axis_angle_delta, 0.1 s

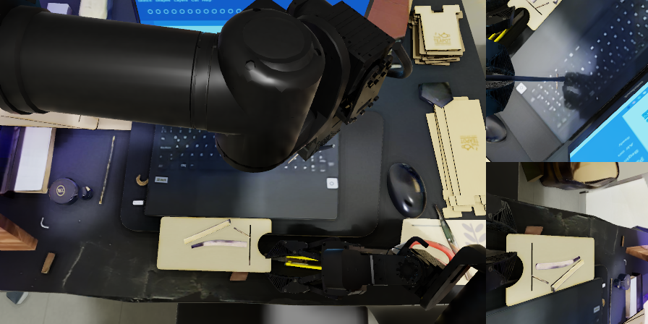R 153 16 35, -2 79 -61, 100 3 0, 25. L 333 -40 183, -5 -5 -100, 71 -71 0, 8. Camera 153 30 716, 27 7 -96, 6 -100 -6

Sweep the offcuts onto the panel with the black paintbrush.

right position: 0.0 0.0 0.0; rotation: -0.93 -0.27 0.24 0.1; gripper: 1.8
left position: 0.4 -0.3 -0.2; rotation: -0.02 0.00 1.00 0.9; gripper: 0.2
